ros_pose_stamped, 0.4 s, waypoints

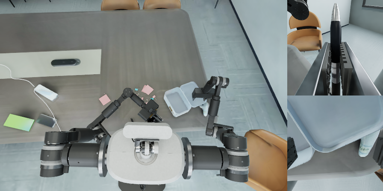R 489 -422 150, 2 0 -100, 0 -100 0, 80. L 287 -104 217, -60 -77 -22, -79 62 0, 9. Camera -109 20 1345, 46 -1 -89, 2 -100 2
right_pose: {position: {x: 0.4889, y: -0.4223, z: 0.1495}, orientation: {x: -1.000, y: -0.002, z: -0.013, w: 0.002}}
right_gripper: {position: 0.0800}
left_pose: {position: {x: 0.2873, y: -0.1036, z: 0.2169}, orientation: {x: 0.341, y: -0.704, z: 0.273, w: 0.560}}
left_gripper: {position: 0.0089}

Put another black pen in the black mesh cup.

right_pose: {position: {x: 0.4889, y: -0.4224, z: 0.1495}, orientation: {x: -1.000, y: -0.002, z: -0.012, w: 0.002}}
left_pose: {position: {x: 0.2959, y: -0.0920, z: 0.1785}, orientation: {x: 0.339, y: -0.704, z: 0.272, w: 0.561}}
left_gripper: {position: 0.0000}
